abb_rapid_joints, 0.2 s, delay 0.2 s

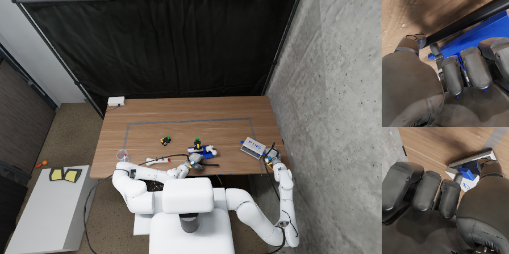R joints -99 -38 38 -108 -48 12 17, 386 -546 74, 18 -10 -98, -88 44 -21, 33, tips -63 -141 233, -60 -183 233, -30 -144 134, -9 -147 131, 10 -154 123. L joints 3 40 109 -127 2 54 24, 362 -105 28, -5 -37 -93, 99 -10 -1, 10, tips -56 158 220, -56 177 222, -30 153 127, -9 155 123, 10 161 115. Camera -190 -2 1392, 54 -2 -84, -5 -100 -1
T_ROB_R: MoveAbsJ [-99.0,-37.7,37.8,-107.7,-47.6,11.7,17.0], vmax, fine, tool0;
T_ROB_R: g_MoveTo 32.9;
T_ROB_R: Set_thumb [-63.4,-141.3,232.7];
T_ROB_R: Set_index [-59.6,-183.1,233.1];
T_ROB_R: Set_middle [-29.8,-144.2,134.0];
T_ROB_R: Set_ring [-9.2,-147.1,130.7];
T_ROB_R: Set_little [9.9,-153.6,122.5];
T_ROB_L: MoveAbsJ [2.8,39.6,109.5,-127.2,1.9,54.1,23.9], vmax, fine, tool0;
T_ROB_L: g_MoveTo 9.6;
T_ROB_L: Set_thumb [-56.1,158.1,219.7];
T_ROB_L: Set_index [-56.4,177.3,221.8];
T_ROB_L: Set_middle [-29.9,153.2,127.3];
T_ROB_L: Set_ring [-9.0,154.6,123.4];
T_ROB_L: Set_little [10.3,160.6,115.2];

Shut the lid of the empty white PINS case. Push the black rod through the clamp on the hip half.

T_ROB_R: MoveAbsJ [-99.8,-35.5,35.8,-107.6,-50.5,11.3,13.1], vmax, fine, tool0;
T_ROB_R: g_MoveTo 34.8;
T_ROB_R: Set_thumb [-63.4,-141.6,232.7];
T_ROB_R: Set_index [-59.5,-182.9,233.1];
T_ROB_L: MoveAbsJ [1.6,40.7,109.1,-130.4,1.7,55.9,23.4], vmax, fine, tool0;
T_ROB_L: g_MoveTo 0.0;
